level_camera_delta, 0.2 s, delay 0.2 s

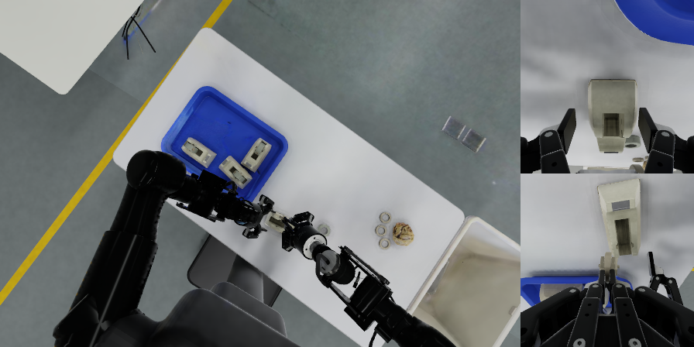R 83 880 -120, -35 90 27, -59 1 -81, 8. L 28 957 -126, 47 85 -25, 45 1 90, 65. Camera 1003, 0 100 3, 100 0 0

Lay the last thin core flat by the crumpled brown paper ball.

R514490511501516501492 L499467514500493492501
